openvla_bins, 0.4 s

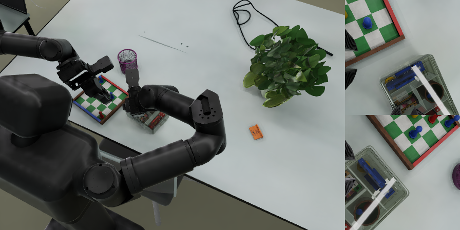R -152 -25 1330, -15 11 98, 98 -14 17, 23. L -270 -69 1346, 35 38 86, 40 76 -50, 23. Camera 1236, 0 -51 -86

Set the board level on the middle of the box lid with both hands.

105 116 134 101 150 171 65 100 104 141 117 98 115 65
